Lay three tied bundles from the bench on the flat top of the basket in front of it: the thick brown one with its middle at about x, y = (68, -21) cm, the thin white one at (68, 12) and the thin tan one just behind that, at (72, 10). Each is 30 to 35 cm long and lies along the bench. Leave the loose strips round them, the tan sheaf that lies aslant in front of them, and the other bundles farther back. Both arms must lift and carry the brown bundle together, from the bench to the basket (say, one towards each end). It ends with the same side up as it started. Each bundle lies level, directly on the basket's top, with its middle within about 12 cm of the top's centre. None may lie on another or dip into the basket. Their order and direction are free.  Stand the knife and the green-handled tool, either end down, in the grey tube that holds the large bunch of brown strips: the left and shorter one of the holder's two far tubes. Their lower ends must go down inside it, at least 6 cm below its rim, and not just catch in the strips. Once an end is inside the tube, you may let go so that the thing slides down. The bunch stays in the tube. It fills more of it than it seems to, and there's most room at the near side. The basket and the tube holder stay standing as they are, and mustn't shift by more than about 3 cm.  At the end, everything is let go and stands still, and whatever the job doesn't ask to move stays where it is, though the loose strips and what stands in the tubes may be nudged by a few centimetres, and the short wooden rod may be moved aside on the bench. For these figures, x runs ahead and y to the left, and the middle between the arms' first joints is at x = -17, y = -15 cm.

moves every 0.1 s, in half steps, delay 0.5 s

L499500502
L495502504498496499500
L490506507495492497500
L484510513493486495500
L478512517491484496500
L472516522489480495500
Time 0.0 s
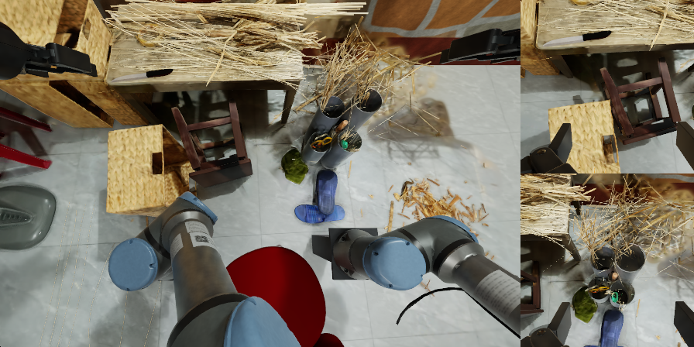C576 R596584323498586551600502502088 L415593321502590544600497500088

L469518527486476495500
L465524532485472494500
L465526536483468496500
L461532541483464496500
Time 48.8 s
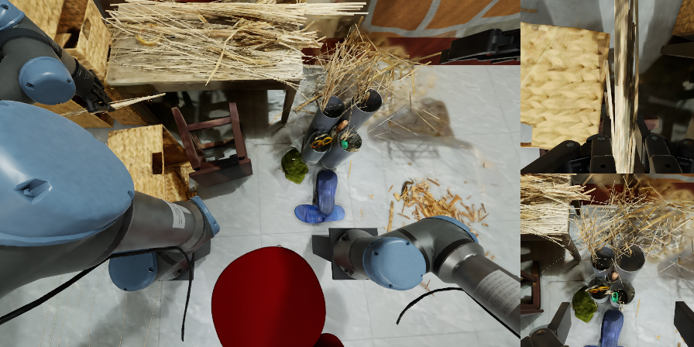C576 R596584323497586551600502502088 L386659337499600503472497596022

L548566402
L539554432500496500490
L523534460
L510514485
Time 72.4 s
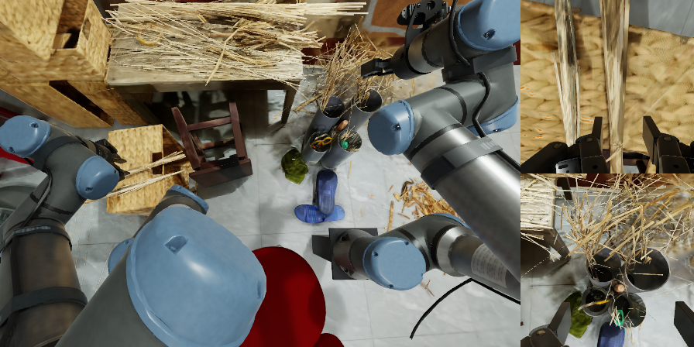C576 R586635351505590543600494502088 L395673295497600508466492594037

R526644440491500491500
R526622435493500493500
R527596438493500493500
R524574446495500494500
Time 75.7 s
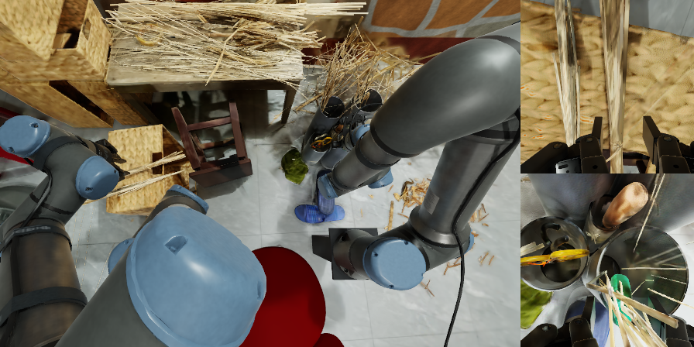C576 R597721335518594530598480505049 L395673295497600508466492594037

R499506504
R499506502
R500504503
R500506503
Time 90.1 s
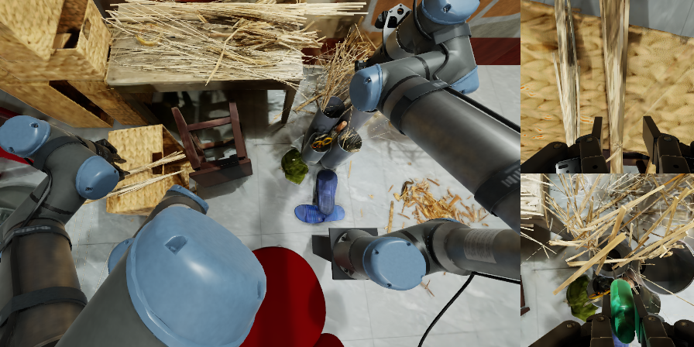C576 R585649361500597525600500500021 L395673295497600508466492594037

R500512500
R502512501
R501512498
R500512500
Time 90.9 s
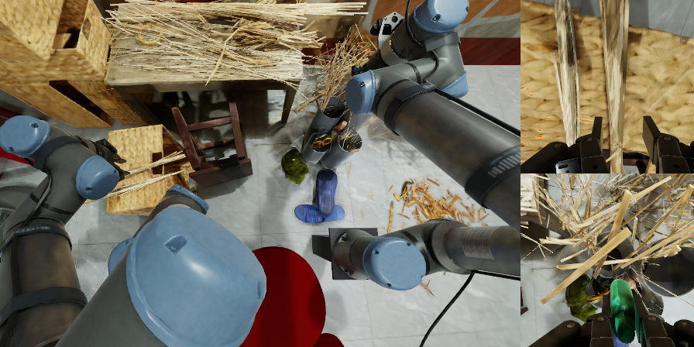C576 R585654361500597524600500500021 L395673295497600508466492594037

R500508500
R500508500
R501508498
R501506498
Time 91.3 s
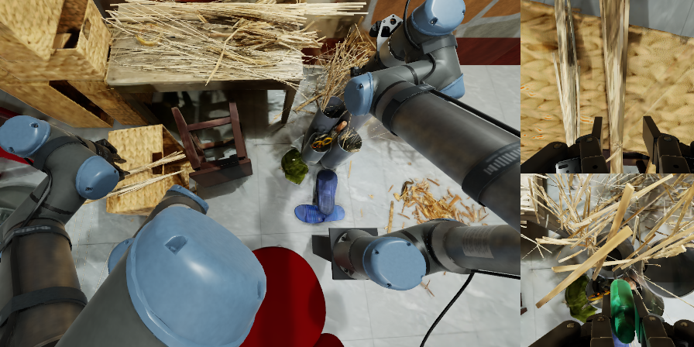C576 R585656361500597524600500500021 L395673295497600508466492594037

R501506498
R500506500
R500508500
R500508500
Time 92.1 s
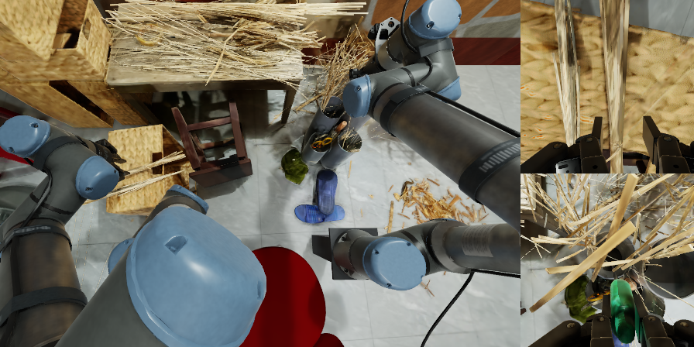C576 R585658361500597525600500500021 L395673295497600508466492594037

hold
hold
R500500500500500500540
R500500500500500500540
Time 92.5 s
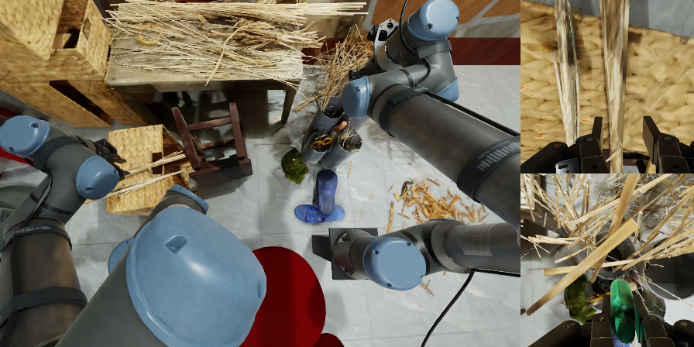C576 R585659361500597524600500500021 L395673295497600508466492594037

R500500500500500500540
R500500500500500500540
R500500500500500500540
R500500500500500500532
R500492490500500500519
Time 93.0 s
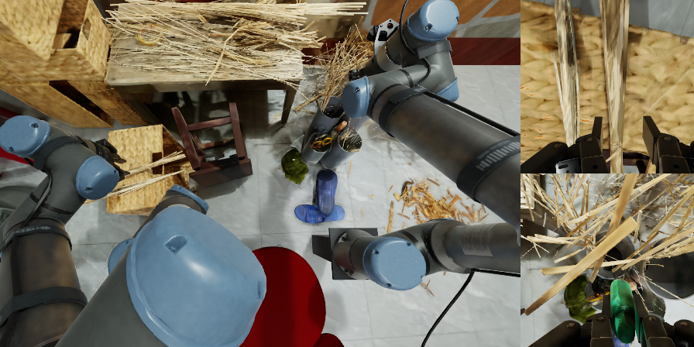C576 R586659361500597524600500500026 L395673295497600508466492594037

R500482483500500500507
R500476476
R499476477
R499476474
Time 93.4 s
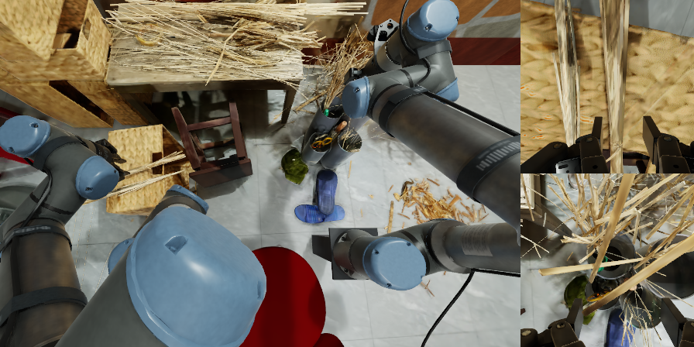C576 R586659361500597524600500500075 L395673295497600508466492594037

R500476476
R500476476
R501480478
R499486487
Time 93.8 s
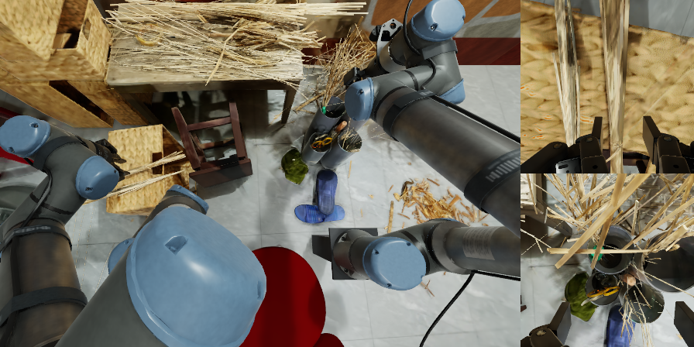C576 R586656358500597524600500500088 L395673295497600508466492594037

R499494494
hold
hold
hold
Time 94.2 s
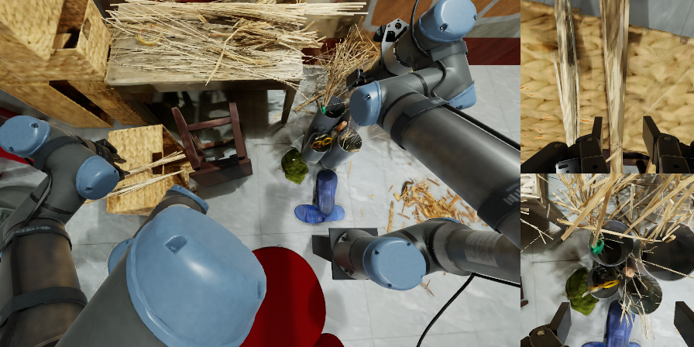C576 R586652354500597524600500500088 L395673295497600508466492594037

hold
R473490507500488500500
R402466521503460502500
R317434529509424504500
R264416518513404506500
R269416500513408506500
R332438491511434505500
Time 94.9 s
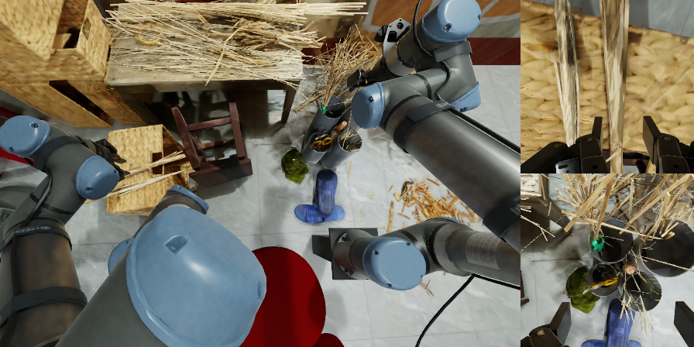C576 R585651353500597524600500501088 L395673295497600508466492594037

R421470493506468502500
R481492499502492501500
R499496502
hold
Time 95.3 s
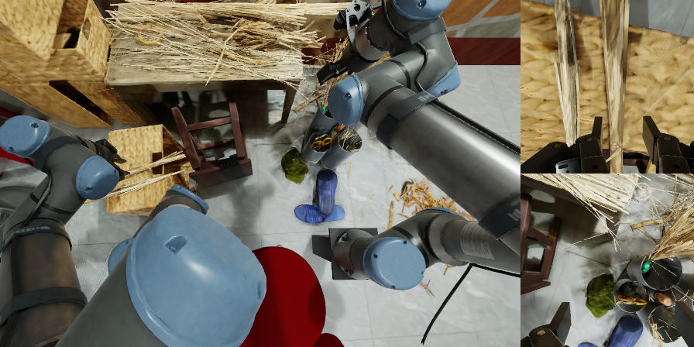C576 R547637356483595526585501552088 L395673295497600508466492594037

hold
hold
hold
hold
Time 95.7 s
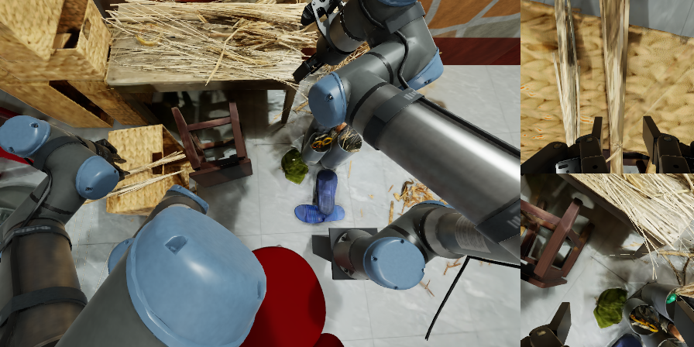C576 R538634355478594525578501563088 L395673295497600508466492594037

hold
R498500506
R493500524500494500500
R484498550498486499500
R477500577500476497500
R473504601500472497500
R471514620501466498500
R474524636500462500500
R481538648502460501500
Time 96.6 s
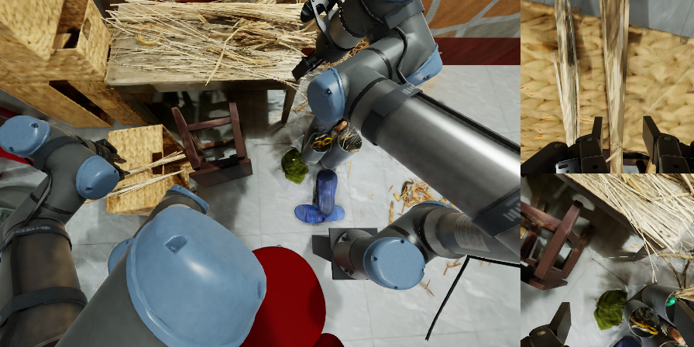C576 R537633358477594525576501565088 L395673295497600508466492594037

R489552657502458501500
R500566659503458502500
R510578655504458505500
R520586644505460506500
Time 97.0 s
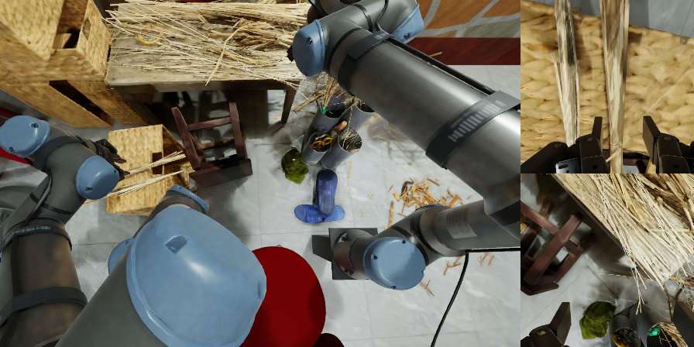C576 R531634377474594520563500578088 L395673295497600508466492594037

R526590629507462507500
R530590612508466506500
R532586596508470506500
R532576576507476505500
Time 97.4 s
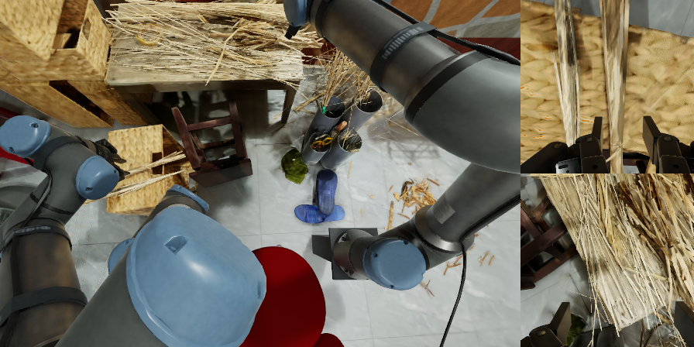C576 R530644406468594514540500592088 L395673295497600508466492594037

R525560555504482505500
R517538532502488504500
R508518513
R503506502
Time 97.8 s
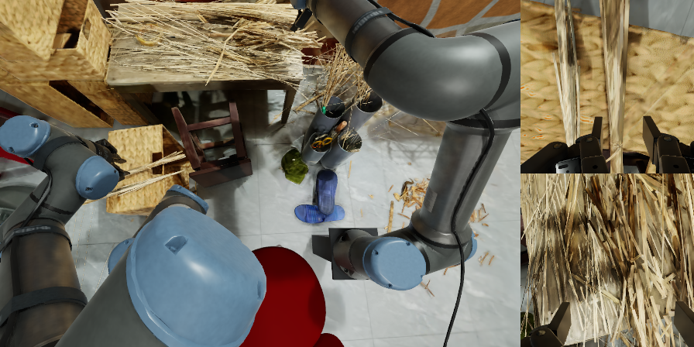C576 R535662432461591510515496599088 L395673295497600508466492594037

hold
hold
hold
L498498503
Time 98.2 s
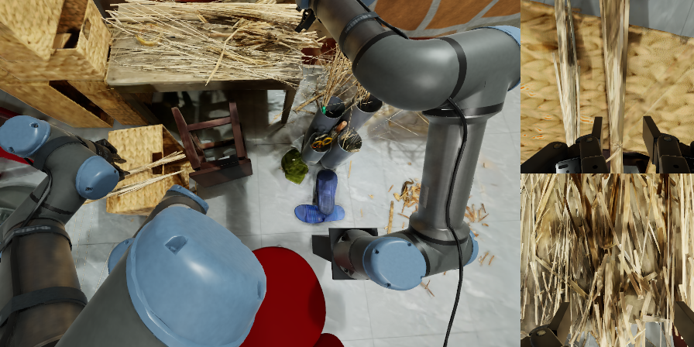C576 R538669439458590508506494600088 L395673295497600508466492594037

L494490515
L487478532501502498500
L481466550501504498500
L476456569501506498500
L475450587501506498500
L475444607502508497500
L481442627502508497500
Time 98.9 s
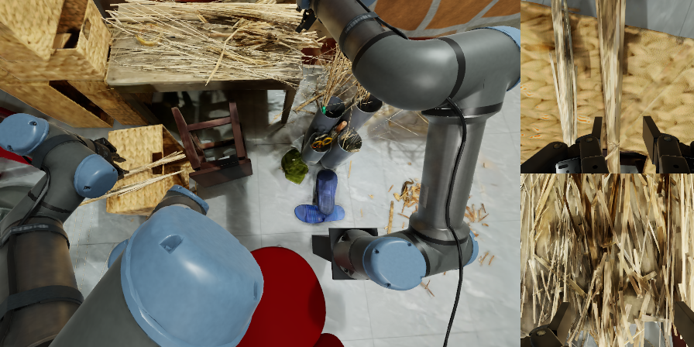C576 R539670439458590508506494600088 L394672298497600508466492594037

L488442644502510497500
L498446661502510497500
L511450675502510497500
L529458687503510495500
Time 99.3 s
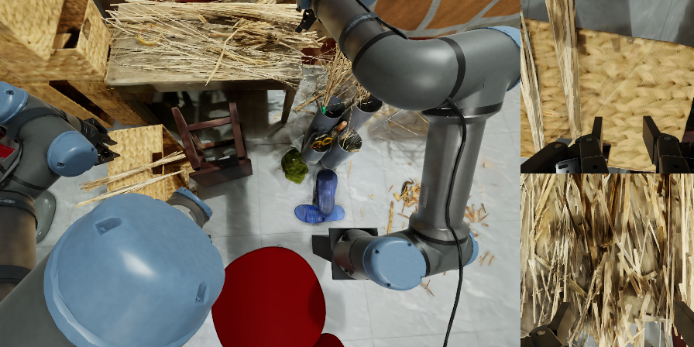C576 R539670439458590508506494600088 L390664310499600509469491595037

L549466697502510494500
L572476703502512494500
L593488704499512494500
L615500700499512494500
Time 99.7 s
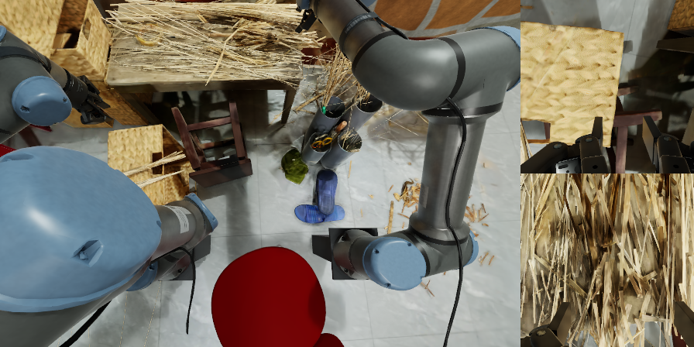C576 R539670439458590508506494600088 L388653338501599510475490596037

L637510691499512494500
L656520677499512494500
L674530663499512494500
L688540643499510494500
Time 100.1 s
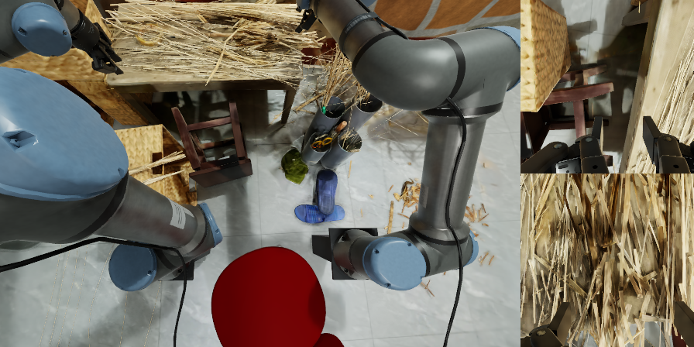C576 R539670439458590508506494600088 L397647374505599512481489598037

L696546622499510494500
L698550601499510494500
L693552581496510495500
L685554561498510496500
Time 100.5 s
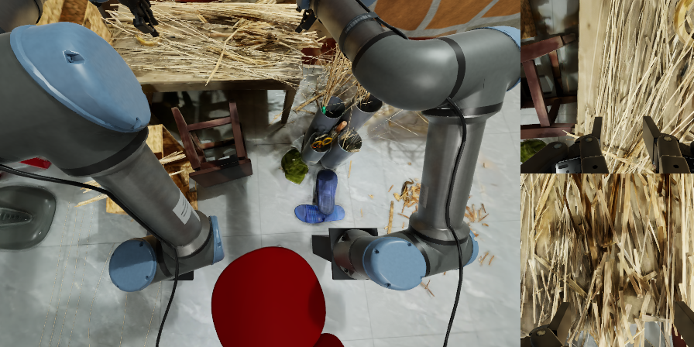C576 R539670439458590508506494600088 L423648409509599511489490599037

L671554543498508496500
L655550527498508496500
L633544516498506496500
L609538509
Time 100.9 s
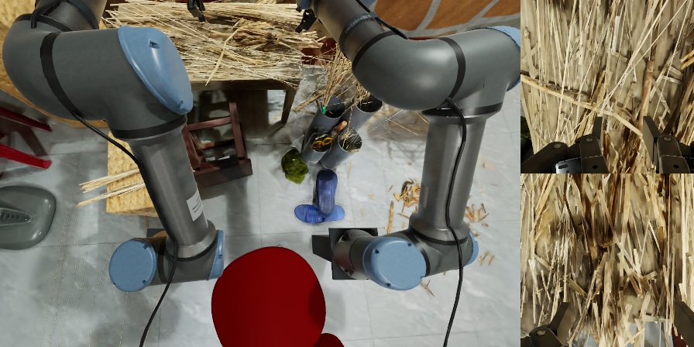C576 R539670439458590508506494600088 L459656431513599510495491599037

L578530504498502499500
L548518502
L520508499
L506504499
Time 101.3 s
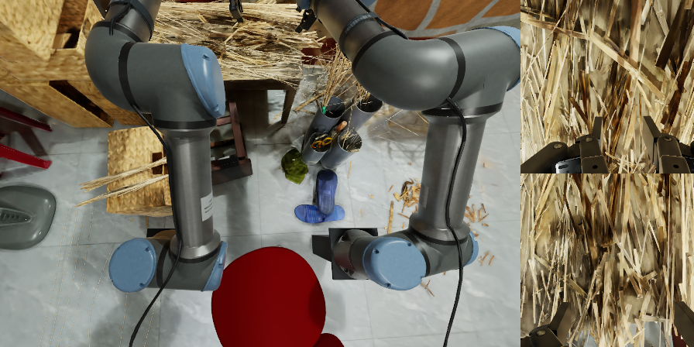C576 R539670439458590508506494600088 L490665439516598508500492600037

hold
hold
hold
hold
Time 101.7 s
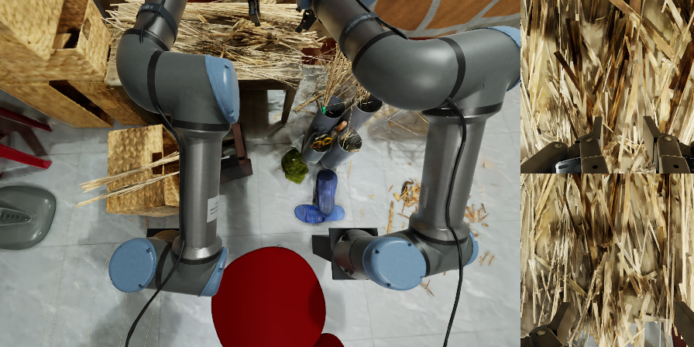C576 R539670439458590508506494600088 L503670440517598507502493600037

hold
hold
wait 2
R500512500 L500512500500500500540
R500524500 L500524500500500500540
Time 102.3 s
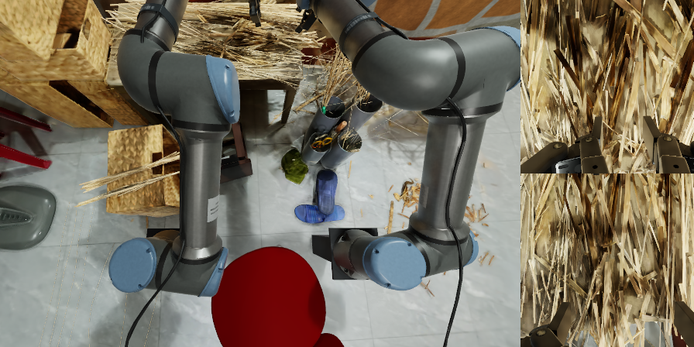C576 R539670439458590508506494600088 L504670440517598507502493600037

R500532500 L500532500500500500540
R500522500 L500524500500500500538
R500522500 L500524500500500500526
R500524500 L500526500500500500514
R500530500 L500528500
R500524500 L500524500
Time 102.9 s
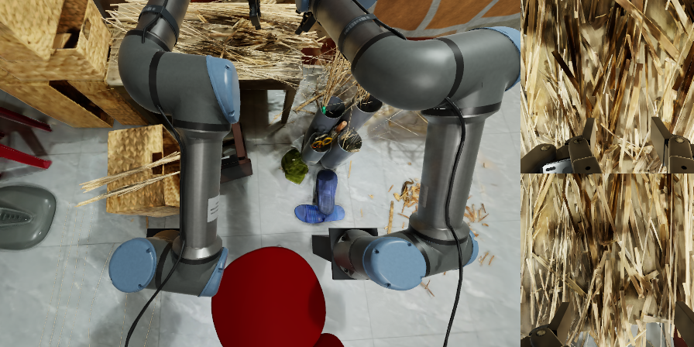C576 R539673439458590508506494600088 L504673440517598507502493600062

R500522500 L500522500
R500520500 L500522500
R500520500 L500520500
R500518500 L501518498
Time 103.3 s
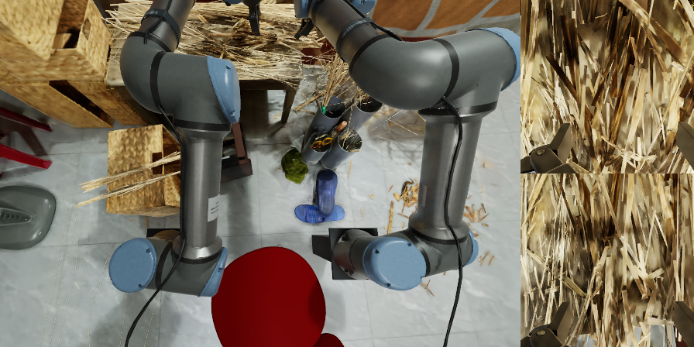C576 R539677439458590508506494600088 L504677440517598507502493600088

R500516500 L501516498
R500514500 L500514500
R500510500 L500510500
R500510500 L498510499
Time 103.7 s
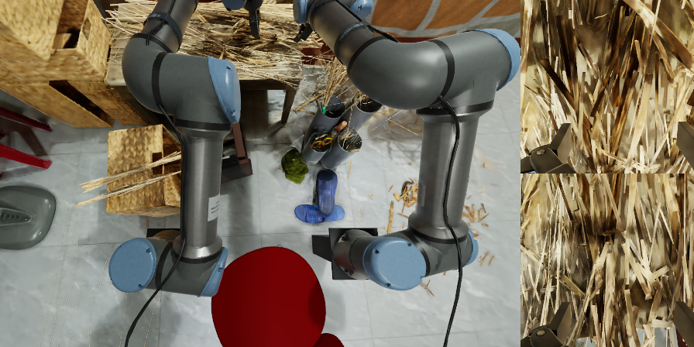C576 R539681439458590508506494600088 L504681440517598507502493600088

R500510500 L498510499
R500510500 L500508500
R500508500 L499508502
R500508500 L499508502
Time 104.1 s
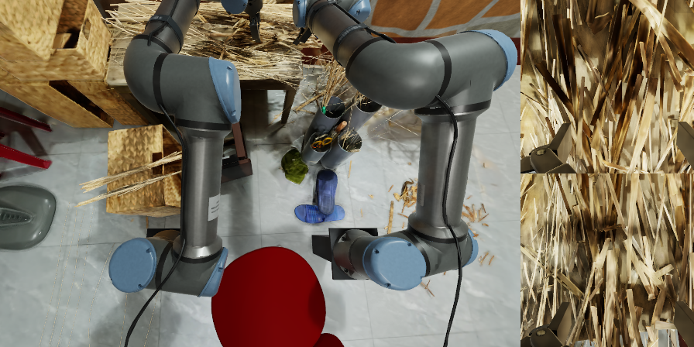C576 R539684439458590508506494600088 L504684440517598507502493600088

R500508500 L499506502
R500506500 L500506500
R500506500 L500504500
R500506500 L498506499
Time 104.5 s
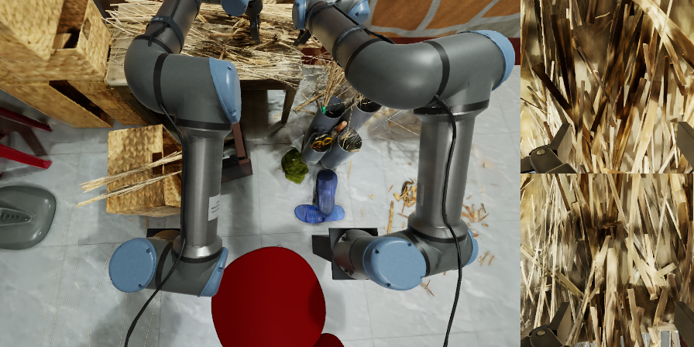C576 R539685439458590508506494600088 L504686440517598507502493600088

R500506500 L498506499
R501506498 L498506499
R501506498 L499506502
R501508498 L499506502
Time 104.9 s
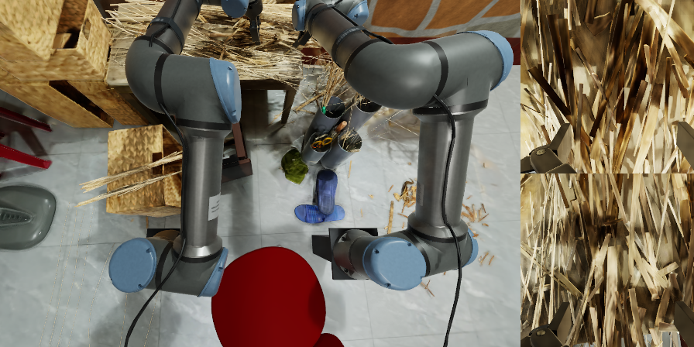C576 R539687439458590508506494600088 L504687440517598507502493600088

R500506500 L499506502
R500508500 L500504500
R498506499 L500504500
R498506499 L498504499
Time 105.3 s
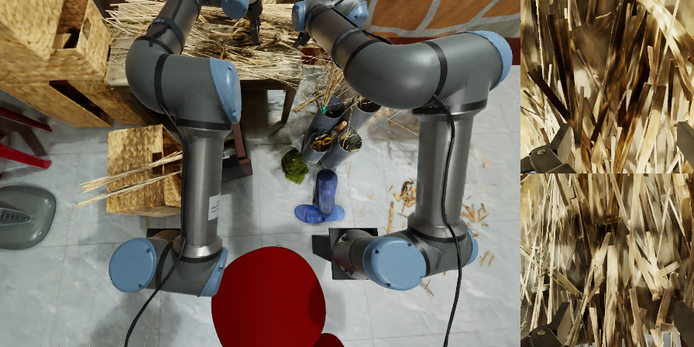C576 R539688439458590508506494600088 L504688440517598507502493600088

hold
hold
hold
hold
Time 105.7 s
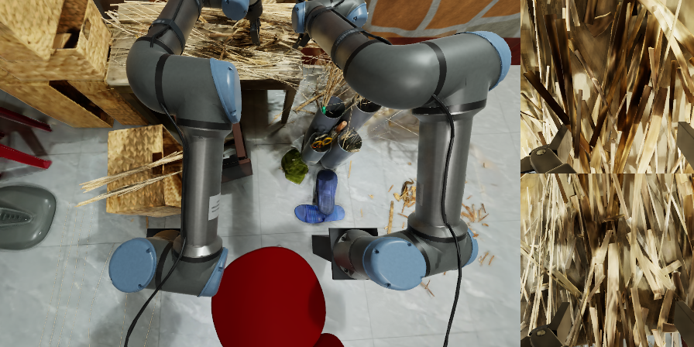C576 R539689439458590508506494600088 L504689440517598507502493600088

R500500500500500500460 L499498502500500500460
R500500500500500500460 L499498502500500500460
R500500500500500500460 L499498502500500500460
R500500500500500500460 L500500500500500500460
R500498500500500500460 L500500500500500500460
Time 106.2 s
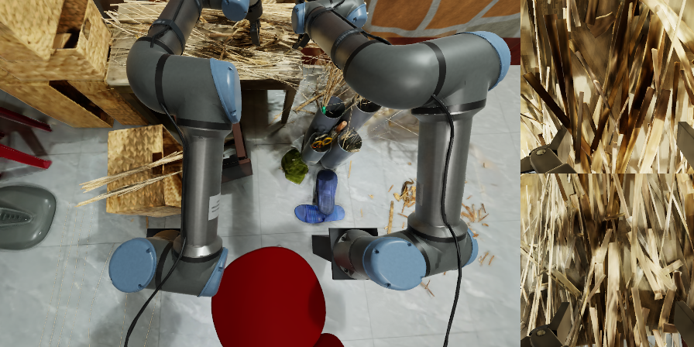C576 R539689439458590508506494600088 L504690440517598507502493600088

R500498500500500500460 L500500500500500500460
R500498500500500500460 L500500500500500500460
hold
R500486500 L500488500
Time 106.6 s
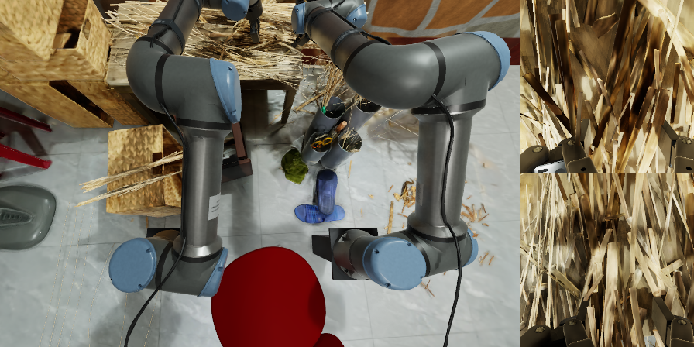C576 R539689439458590508506494600056 L504689440517598507502493600058

R500474500 L500476500
R500464500 L500466500
R500458503 L500458503
R499456504 L500458503
R499456504 L500458503
R500456503 L500458503
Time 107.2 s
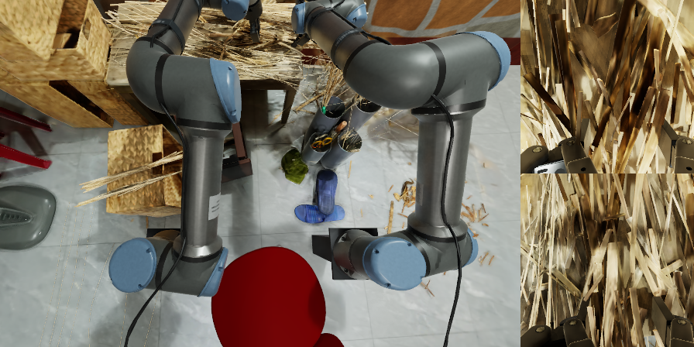C576 R539689439458590508506494600055 L504689440517598506502493600058

R500460503 L502462501
R500472503 L500474503
R500482503 L500486503
R500488503 L500492503
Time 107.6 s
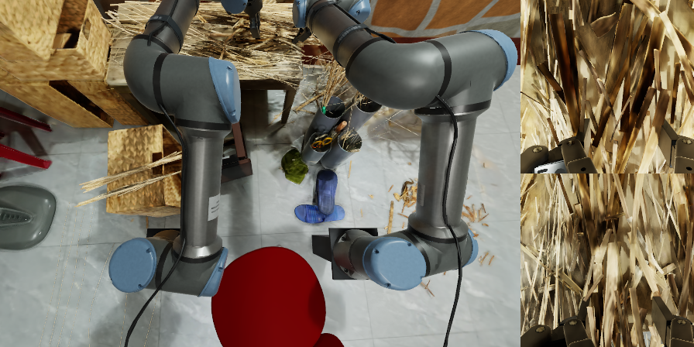C576 R539683439458590508506494600055 L504683440517598506502494600058

R499488502 L502494501
R499488502 L502494501
R499488502 L502494501
R499492502
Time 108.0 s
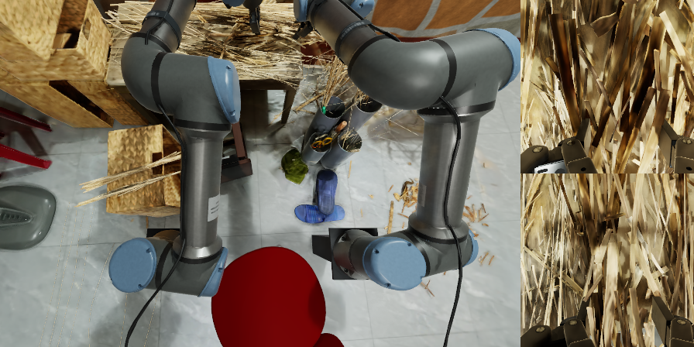C576 R539679439458590508506494600055 L504679440517598506502494600058

R499494502
R499496502
hold
hold
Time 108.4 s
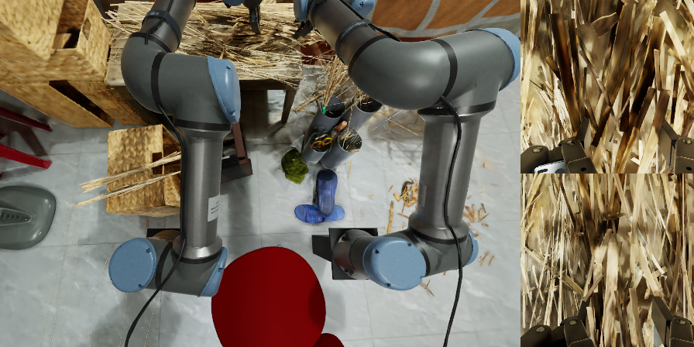C576 R539678439458590508506494600055 L504678440517598506502493600058

hold
R490496493 L491498491
R482494484 L483496483
R476492478 L476494478
R476494478 L476494478
R476494478 L476494478
R476494478 L475494477
R478494479 L477494477
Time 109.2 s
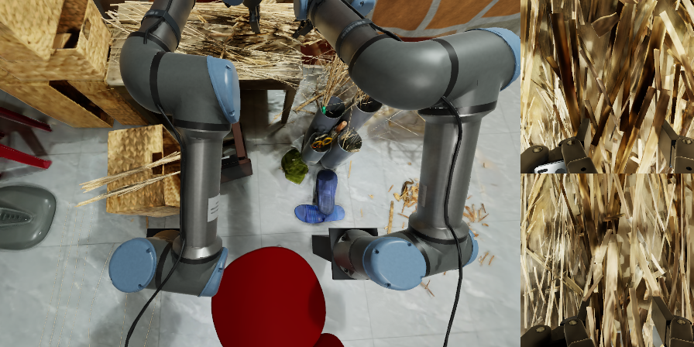C576 R538677438458590508506494600055 L503677439517598507502493600058

R482496484 L481494482
R482496484 L483496483
R480498483 L480496481
R478498479501498498490 L477496477
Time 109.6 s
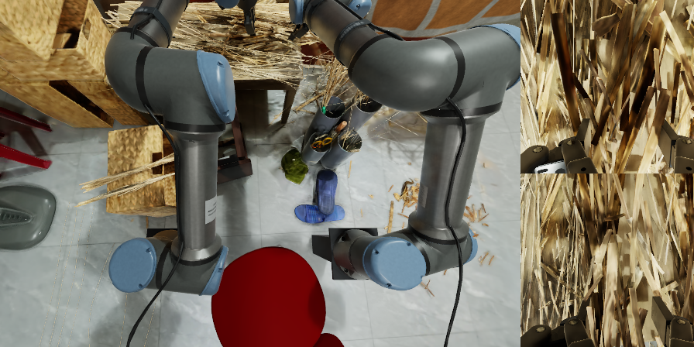C576 R534676434458590508506494600055 L499676435517598507502493600058

R477496481 L477496477498498499490
R480496481500496500490 L477496477
R477498481 L477496477500496500490
R478498479 L477496477
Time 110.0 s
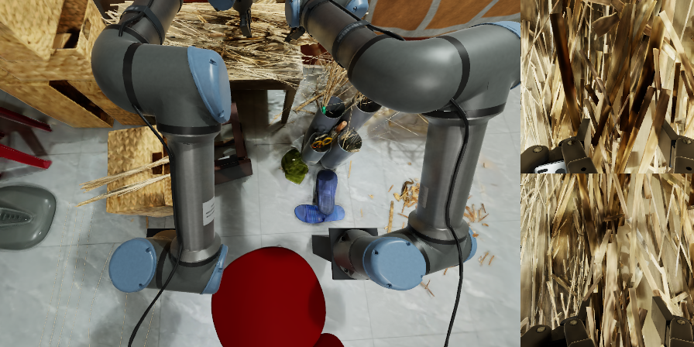C576 R530675431458590508506494600055 L495675432517598507501493600058

R478498482 L480498481
R480500481500498500490 L480498481500498500490
R478502482 L478500479
R476502478500496500490 L475500477
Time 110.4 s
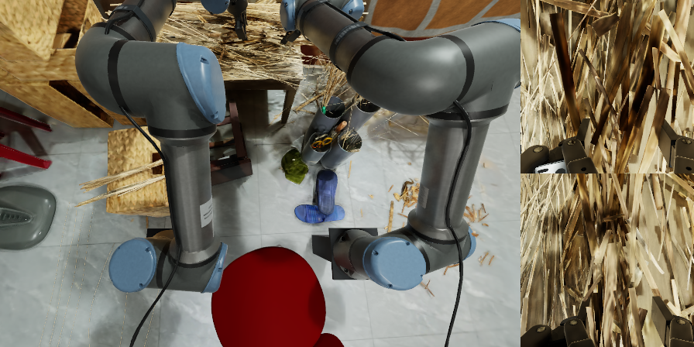C576 R526674427458590508504494600055 L491674428517598507500493600057

R475500480 L475498477500498500490
R478500479 L477498477
R478502479500498497490 L476498478500496500490
R478502479 L476500478
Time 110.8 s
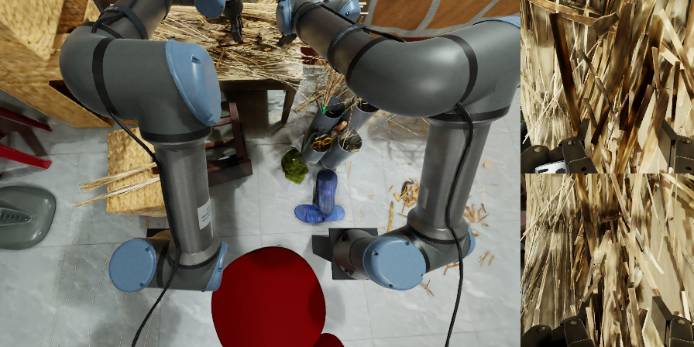C576 R522673424457590507503494600055 L487674424517598507499493600057

R480502481500498500490 L478500479
R480504481500498500490 L480500481500498500490
R480504481 L478500479
R478504479500496500490 L476500478500496500490
